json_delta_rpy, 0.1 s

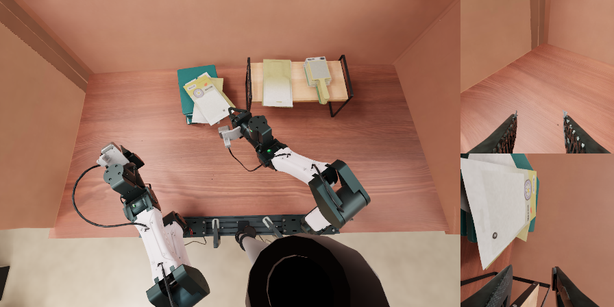R 409 35 191, 80 54 -26, 22 14 97, 32. L 256 429 223, 78 56 -28, 58 -81 0, 39. Camera 16 35 900, 31 1 -95, -2 -100 -2

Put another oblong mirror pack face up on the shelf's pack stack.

{"right": {"position": {"x": 2.2, "y": 0.4, "z": -14.2}, "rotation": {"roll": 1.5, "pitch": -2.6, "yaw": -0.1}, "grip": 0.36}}
